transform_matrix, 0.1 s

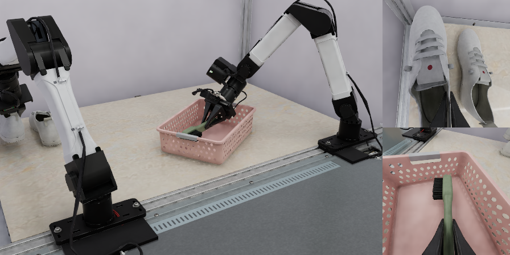R 255 -37 54, -17 78 -60, 95 29 10, 14. L 528 473 100, 54 -11 -84, 2 -99 14, 6. Camera -721 591 555, 79 -46 -40, -51 -86 0
right matrix: -0.254 0.952 -0.173 0.255 0.548 0.289 0.785 -0.037 0.797 0.105 -0.595 0.054; gripper: 0.014
left matrix: 0.844 0.017 0.536 0.528 0.091 -0.990 -0.111 0.473 0.529 0.142 -0.837 0.100; gripper: 0.006

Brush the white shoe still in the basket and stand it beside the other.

right matrix: -0.259 0.945 -0.200 0.249 0.550 0.314 0.774 -0.038 0.794 0.090 -0.601 0.039; gripper: 0.000
left matrix: 0.865 -0.012 0.502 0.526 0.065 -0.989 -0.136 0.463 0.498 0.151 -0.854 0.075; gripper: 0.000
